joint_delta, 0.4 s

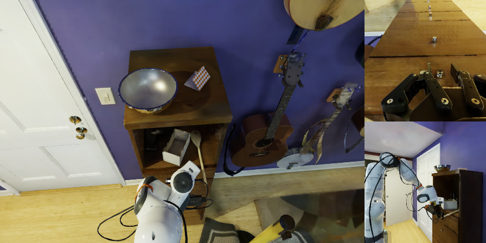R joints 13 2 -17 -146 30 172 -34, 548 -64 152, 43 4 -90, -5 100 1, 40. Camera 94 -65 1204, 61 -2 -79, -3 -100 0

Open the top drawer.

R501509501508508504493460
